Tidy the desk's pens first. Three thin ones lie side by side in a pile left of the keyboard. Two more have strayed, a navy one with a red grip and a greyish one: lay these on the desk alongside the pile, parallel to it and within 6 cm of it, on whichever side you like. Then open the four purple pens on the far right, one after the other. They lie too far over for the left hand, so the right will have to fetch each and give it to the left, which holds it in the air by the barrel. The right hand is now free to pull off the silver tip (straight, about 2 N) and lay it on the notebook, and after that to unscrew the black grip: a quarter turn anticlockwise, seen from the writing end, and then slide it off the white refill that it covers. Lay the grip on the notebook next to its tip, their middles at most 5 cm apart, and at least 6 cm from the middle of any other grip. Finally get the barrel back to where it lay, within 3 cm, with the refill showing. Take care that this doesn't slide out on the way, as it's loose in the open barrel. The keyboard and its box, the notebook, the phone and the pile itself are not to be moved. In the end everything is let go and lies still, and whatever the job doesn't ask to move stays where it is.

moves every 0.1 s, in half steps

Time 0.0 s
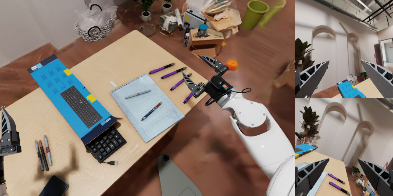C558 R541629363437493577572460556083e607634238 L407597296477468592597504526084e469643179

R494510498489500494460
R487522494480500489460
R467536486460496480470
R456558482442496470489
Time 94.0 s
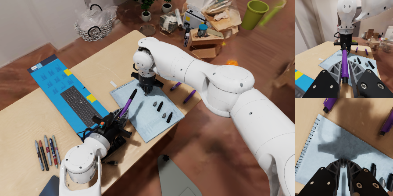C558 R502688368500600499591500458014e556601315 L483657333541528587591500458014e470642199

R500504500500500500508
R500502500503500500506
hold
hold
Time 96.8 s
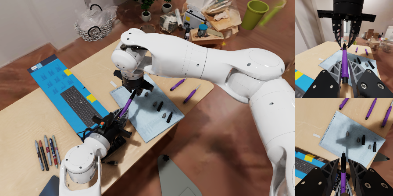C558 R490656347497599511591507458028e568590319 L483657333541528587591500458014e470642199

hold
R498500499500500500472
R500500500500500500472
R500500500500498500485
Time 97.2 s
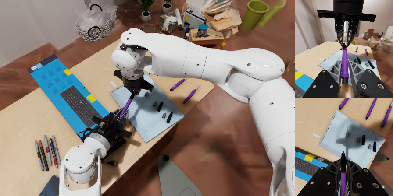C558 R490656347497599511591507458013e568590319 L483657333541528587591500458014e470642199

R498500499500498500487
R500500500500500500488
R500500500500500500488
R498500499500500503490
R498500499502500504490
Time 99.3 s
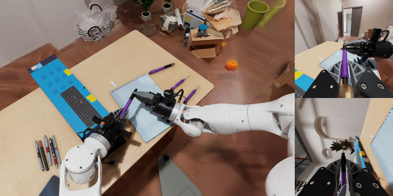C558 R488655347409490541494599512013e604609301 L483658333541528587591500458014e470642198

hold
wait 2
R503498503
R503498505
R510496516
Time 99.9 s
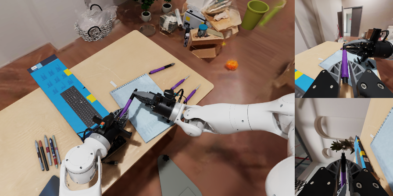C558 R489654347409490540494599512013e604609301 L483658333541528587591500458014e470642198

R517494530
R526492550
R534492566
R528492557 L496502502
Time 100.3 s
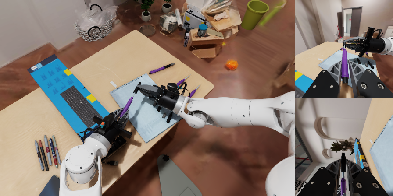C558 R492653354409490540494599512013e604607301 L484657333541528587590500457014e470642198

R525492554 L496502502
R520494539
R513494526
R507498511
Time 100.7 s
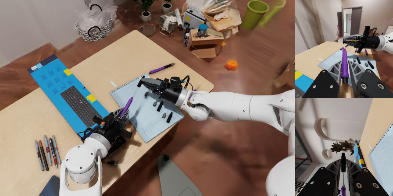C558 R496653362409490540494599512013e603607302 L484658333541528587590500457014e470642198

R503498505
R503498503
R503498503
hold
hold
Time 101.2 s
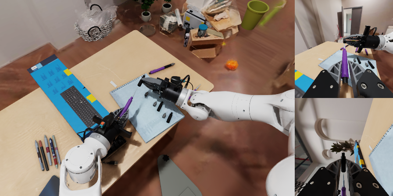C558 R496652362409490541494599512013e604606302 L483657333541528587591500458014e470642199

R505512504493500489490
R509524508488500477490
R517540511477500453490
R522556511463500431490
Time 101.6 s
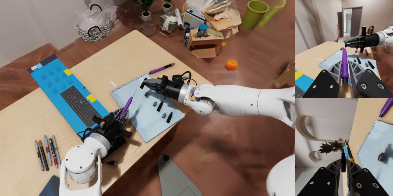C558 R499661365411521541522598497013e607600303 L483657333541528587591500458014e470642199

R522546508461502424490
R517540504461502421490
R513538503458500419490
R513540503456502415490
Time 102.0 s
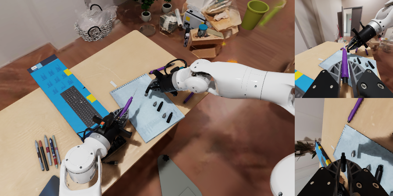C558 R505672365439574528569567472013e603595307 L483657333541528587591500458014e470642199

R513546500455504409490e370554548
R514552499454504405490e322558550
R511556496458506416490e313546538
R507554495466506431490e316526523
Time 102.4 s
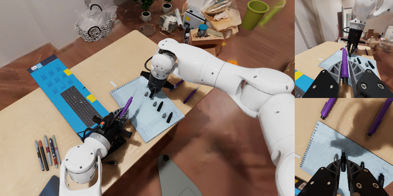C558 R509682365485599507590516459013e579602314 L483657333541528587591500458014e470642199

R494536498484502469490
R506528502496502489490
R506514502
R498508499
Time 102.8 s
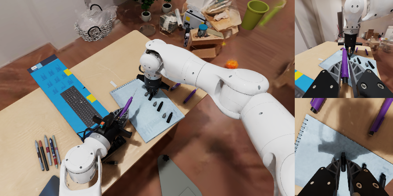C558 R508688365500600499590500457013e565604315 L483657333541528587591500458014e470642199

R500504500500498500514
R501502498500500500509
R501502498501500498506
hold
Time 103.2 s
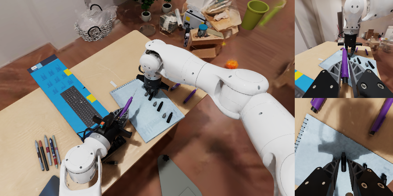C558 R508688365499600500590500457022e565604315 L483657333541528587591500458014e470642199

hold
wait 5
R500488500500500500506
R500476500502500501506
R486438504513500503500
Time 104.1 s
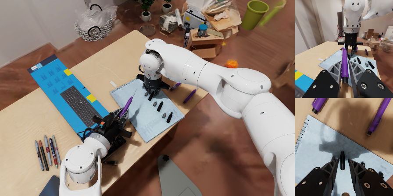C558 R509685365501600502590500457027e568603315 L483657333541528587591500458014e470642199

R476406504525502505500
R458382497537500505500
R450374488546498504500
R440390466542496506500
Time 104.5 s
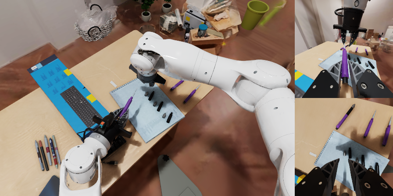C558 R502665364499597525590512457027e575598317 L483657333541528587591500458014e470642199

R444412452535496505500
R449456430519496502500e485474509
R449488414507498501500e472480508
R456508415
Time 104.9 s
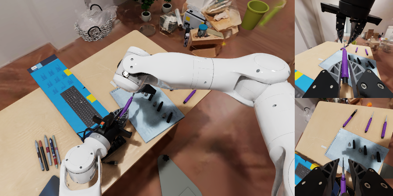C558 R491654349498591541589520460027e572593318 L483657333541528587591500458014e470642199

R459512420
R473510444
R482506465
R491502485
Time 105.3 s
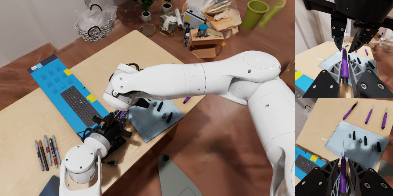C558 R486656339497591541590520460027e567592319 L483657333541528587591500458014e470642199

R494500492e496474505
R497498497e499474504
R500496503
hold
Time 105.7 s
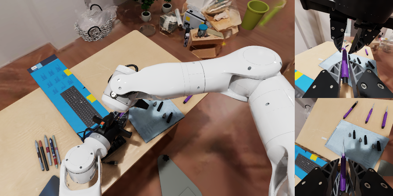C558 R486656338498591541590520461027e566589319 L483657333541528587591500458014e470642199

hold
hold
R499498502500500503473
R497500500500500503473
R500500500500500500486
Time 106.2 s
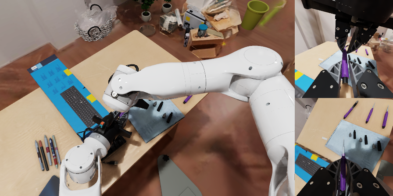C558 R486656339497591541590521461014e567589319 L483657333541528587591500458014e470642199

R500500500500500500487
R498500499500500500487
R498500499500500500487
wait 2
L501500498500502500523
L501500498500502500523
L498500499500500500518
hold
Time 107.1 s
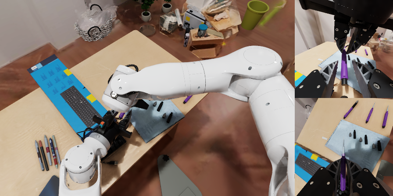C558 R486656338497591541590521461014e566589319 L483657333541528587590500457035e470642199

hold
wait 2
R505498512
R512494523
R528490551
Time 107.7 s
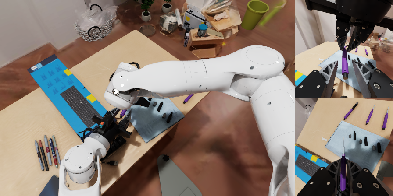C558 R487656342497591541590521462014e569588319 L483657333541528587590500457036e469642199

R539486573499504502490e536472504
R560494591497518503490e544472500
R577502599497528503490
R589520599495532503490
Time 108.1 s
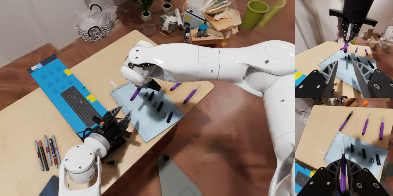C558 R499655359499592539584522450014e577585319 L483657333541528587590500457036e469642199

R592528599495536503490
R594542597495538503490
R588548595495536503490
R589560591496534502490
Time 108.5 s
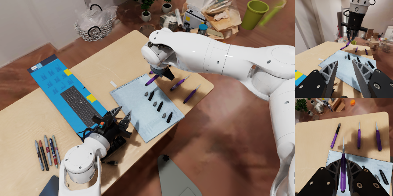C558 R517664379506594535568522430014e580588318 L483657333541528587590500457036e469642199

R585568588496532502490
R577576579496530502490e471550494
R576578578499532502490e454556493
R558578558496524502490
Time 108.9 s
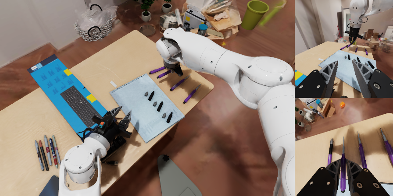C558 R533679396511594532551522417014e575596317 L483657333541528587590500457036e469642199

R544570547497518500490
R524550527500510500490
R514536511
R505520504
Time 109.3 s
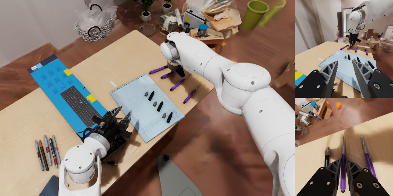C558 R537687401513594531547522414014e566600316 L483657333541528587590500457036e469642199

R502510501
R498504499499500502514
R498502499499500502510
R500502500500500500507
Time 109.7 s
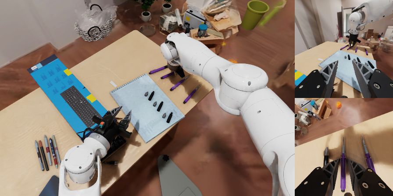C558 R537689401513594530546522414023e564600316 L483657333541528587590500457036e469642199

hold
hold
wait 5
R498490496500500500506
R498480493500500500506
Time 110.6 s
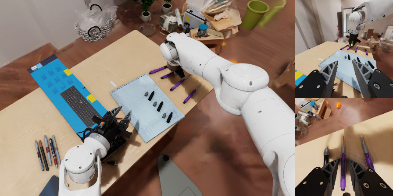C558 R537688401513594530546521414027e566600316 L483657333541528587590500457036e469642199

R476460498506504508500
R453444503514508514500
R433454510521510522500
R426472517525512526500e516526490
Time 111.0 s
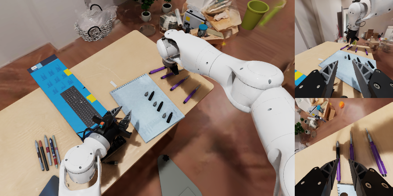C558 R527679403505591542537537415029e572599316 L483657333541528587590500457036e469642199

R455492507514508517500e506528489
R477500499504502508500
R493498502
R496500499
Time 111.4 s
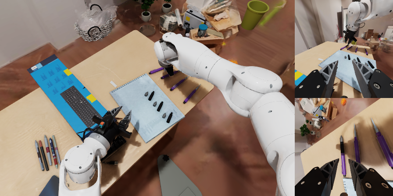C558 R523679403501589545533542416029e572602315 L483657333541528587590500457036e469642199

hold
hold
R501508506500494500500
R500518510500490500500
R502534517500488500500
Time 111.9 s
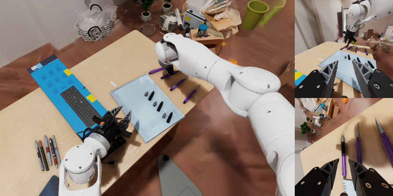C558 R522681405498589546537543418029e570603315 L483657333541528587590500457036e469642199

R501546524500484500500
R505542519498490499500
R504528514
R501512508
